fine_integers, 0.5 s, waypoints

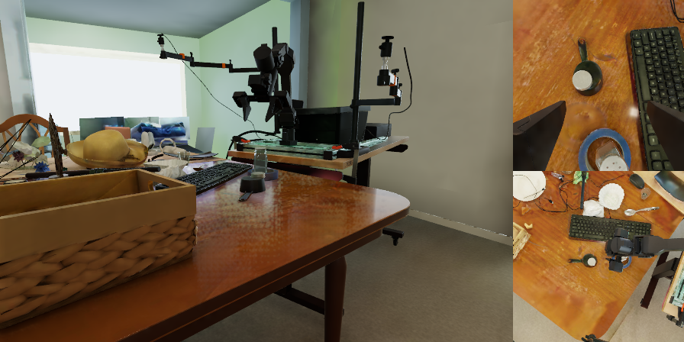R 470 172 209, 57 13 -81, 24 -97 1, 69. Camera 1253 781 229, -78 -60 -19, -61 79 0
46989,17206,20943,-29113,-3621,-9330,6949

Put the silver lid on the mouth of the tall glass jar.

50785,22940,12884,-29155,-6270,-6623,6947
